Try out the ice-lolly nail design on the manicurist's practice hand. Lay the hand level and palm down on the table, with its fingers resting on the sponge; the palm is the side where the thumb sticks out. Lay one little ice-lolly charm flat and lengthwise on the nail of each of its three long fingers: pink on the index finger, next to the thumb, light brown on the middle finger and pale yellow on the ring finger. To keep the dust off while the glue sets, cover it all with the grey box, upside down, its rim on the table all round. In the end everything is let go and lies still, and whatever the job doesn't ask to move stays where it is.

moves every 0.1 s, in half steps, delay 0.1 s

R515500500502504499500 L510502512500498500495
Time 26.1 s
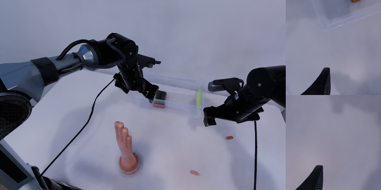C547 R563608318500598519599497512100 L496606345517597519587494451100

R527500500502508501500 L519504523502496501495
R549502498504516501500 L536508544504492501493
R567500495509522502500 L546512557504488501495
R565496495511520501500 L543512554504488501500
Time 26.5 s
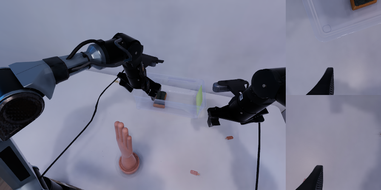C547 R570610318502598519600497504100 L501608351516597520589495454091

R567494493511522501500 L543518554505486503494
R570494490511522503500 L546522555507486502494
R573494487511524503500 L549526561507486502500
R553494489511516501500 L536520544504488501500
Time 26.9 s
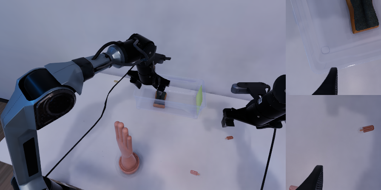C547 R582610316504597523600498491100 L509613361514596524592497460085

R550494487510516499500 L535524540504488501495
R558494483512518499500 L538530545506486500495
R568494478513524500500 L545536553509484502500
R551494483510518499500 L532528538506488500500
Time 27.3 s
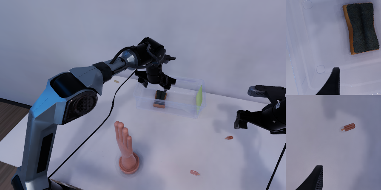C547 R592610313507596527598498480100 L516619369512595528594498467081

R549494481510516499500 L528536531504488501500
R548494480510516499500 L528540531506488500500
R552494478510518499500 L529544533506486500500
R537494485508514500500 L521532523504490501500
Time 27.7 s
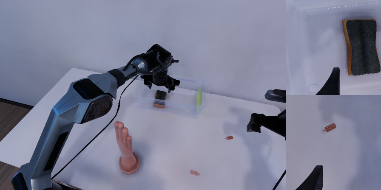C547 R600610309511595529595499469100 L520627374509595531596500473081

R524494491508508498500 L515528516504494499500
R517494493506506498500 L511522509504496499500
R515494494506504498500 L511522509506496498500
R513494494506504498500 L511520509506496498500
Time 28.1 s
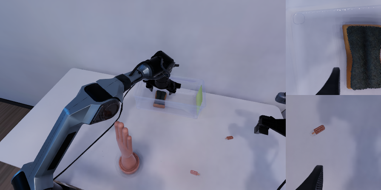C547 R603610307512595530594499465100 L521633376507595532597501476081

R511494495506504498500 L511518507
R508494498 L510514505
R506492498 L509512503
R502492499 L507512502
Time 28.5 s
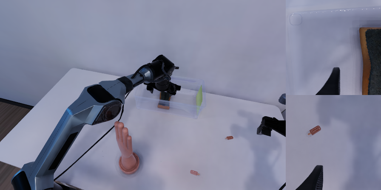C547 R605610307513594530593499464100 L522637377507594532597501477081

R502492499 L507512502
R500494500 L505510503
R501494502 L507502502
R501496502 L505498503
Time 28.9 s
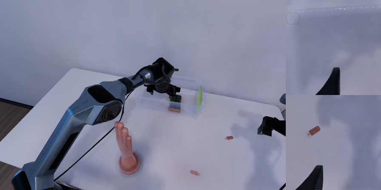C547 R605610307513594531593499463100 L522639377507594532597501477081

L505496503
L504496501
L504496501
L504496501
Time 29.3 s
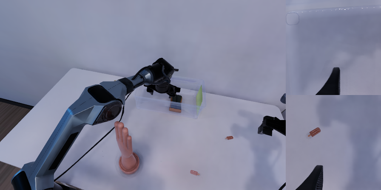C547 R605610307514594532593499463100 L522639377507594533597501477081

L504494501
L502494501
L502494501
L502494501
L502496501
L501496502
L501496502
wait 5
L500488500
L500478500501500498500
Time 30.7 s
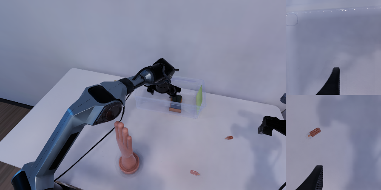C547 R605610307514594532593499463100 L523639377508594534597500477081

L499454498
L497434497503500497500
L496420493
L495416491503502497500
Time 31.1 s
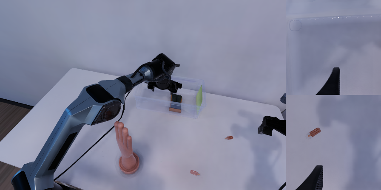C547 R605610307514594532593499463100 L523630378510593537598498478081

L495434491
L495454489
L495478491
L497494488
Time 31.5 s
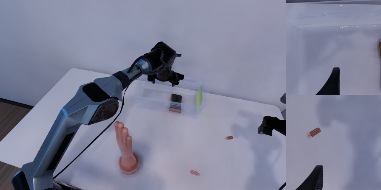C547 R605610307514594532593499463100 L523620379511592539597498478081

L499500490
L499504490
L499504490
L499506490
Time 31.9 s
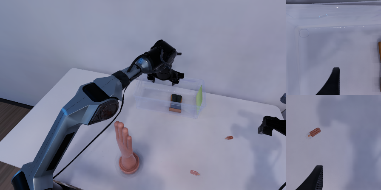C547 R605610307514594532593499463100 L523619378511592539597498478081

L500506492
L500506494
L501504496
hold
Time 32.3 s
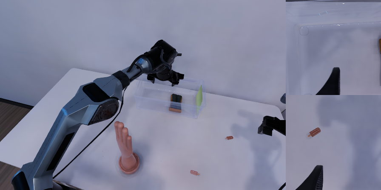C547 R605610307514594532593499463100 L522619378510592537597498477081

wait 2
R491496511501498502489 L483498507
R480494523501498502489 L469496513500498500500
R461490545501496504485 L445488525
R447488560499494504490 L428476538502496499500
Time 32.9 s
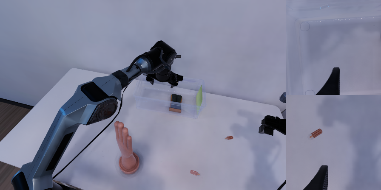C547 R602609310512593534593500465085 L519620377509593535597500476081

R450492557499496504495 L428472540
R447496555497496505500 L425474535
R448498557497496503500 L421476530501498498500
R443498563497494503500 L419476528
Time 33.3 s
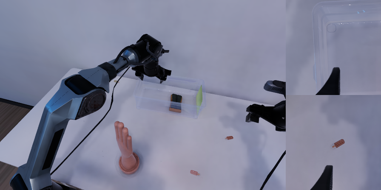C547 R593607320508593535594504467081 L506617381507594534597500478081

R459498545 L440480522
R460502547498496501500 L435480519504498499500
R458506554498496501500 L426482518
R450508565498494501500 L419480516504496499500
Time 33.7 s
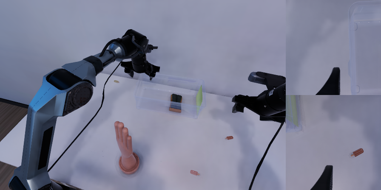C547 R586607327505593535595506470081 L497615383507594533598500478081

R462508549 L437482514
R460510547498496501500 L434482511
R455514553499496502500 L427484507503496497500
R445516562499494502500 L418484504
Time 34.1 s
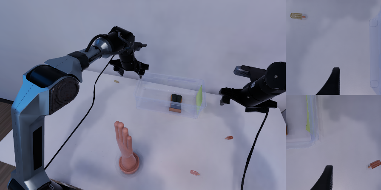C547 R578608338502593536596508473081 L484613383506594533598501479081

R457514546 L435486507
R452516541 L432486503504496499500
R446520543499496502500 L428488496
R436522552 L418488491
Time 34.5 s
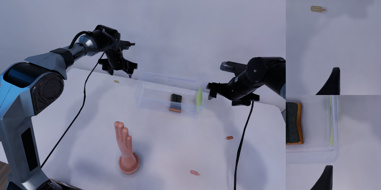C547 R570611346500593537596510475081 L472611382506594532598501480081

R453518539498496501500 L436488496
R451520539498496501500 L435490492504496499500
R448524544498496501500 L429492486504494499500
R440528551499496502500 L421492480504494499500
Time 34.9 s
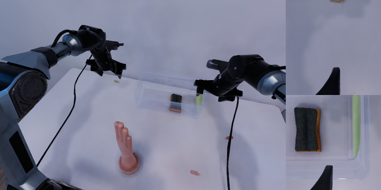C547 R563614353498593537597511478081 L462611379506595532598501481081

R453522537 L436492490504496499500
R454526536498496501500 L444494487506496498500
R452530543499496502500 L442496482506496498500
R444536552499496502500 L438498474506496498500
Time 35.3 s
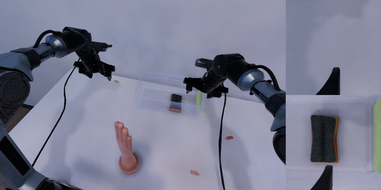C547 R555618360495593537597513480081 L452610375505595532599501483081

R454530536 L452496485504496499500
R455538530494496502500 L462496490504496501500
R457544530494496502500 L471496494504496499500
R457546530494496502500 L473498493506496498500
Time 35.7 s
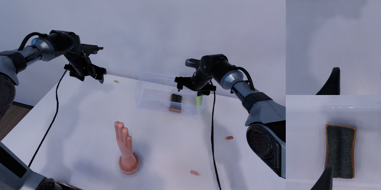C547 R547625369493593537598514483081 L445610370504595532599501484081

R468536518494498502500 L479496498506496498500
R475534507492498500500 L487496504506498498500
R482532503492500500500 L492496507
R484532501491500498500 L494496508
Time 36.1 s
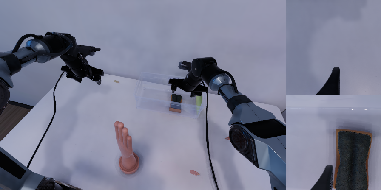C547 R543631372493594534598513484081 L443610369505595532599500484081

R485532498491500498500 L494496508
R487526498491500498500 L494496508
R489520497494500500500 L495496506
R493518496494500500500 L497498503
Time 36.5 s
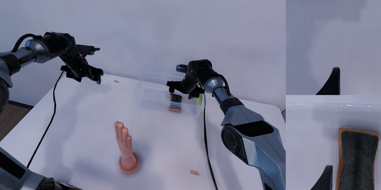C547 R542635372493595531598512484081 L442610370505594534599500485081

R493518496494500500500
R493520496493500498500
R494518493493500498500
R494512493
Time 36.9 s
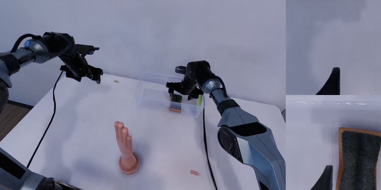C547 R542638372493596529598512483081 L442610370505594534599500485081

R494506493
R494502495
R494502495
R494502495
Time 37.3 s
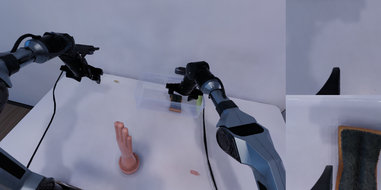C547 R542639372494596528598511483081 L442610370505594534599500485081

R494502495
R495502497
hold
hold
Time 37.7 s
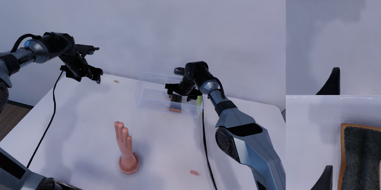C547 R541639371493596527598511483081 L442610370505594534599500485081

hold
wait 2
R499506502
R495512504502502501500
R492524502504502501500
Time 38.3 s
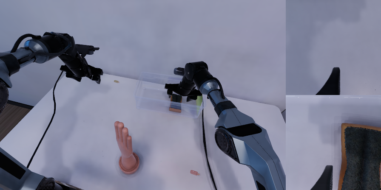C547 R541640371493596527598511483081 L442610370505594534599500485081

R490530503506502500500
R489522505508500500500
R494512508508500500500
R498506509506500498500
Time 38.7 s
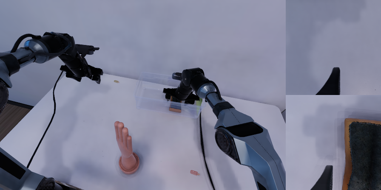C547 R539646370493596527598512482081 L442610370505594534599500485081

R502504508
R502508506
R502508506
R501514504
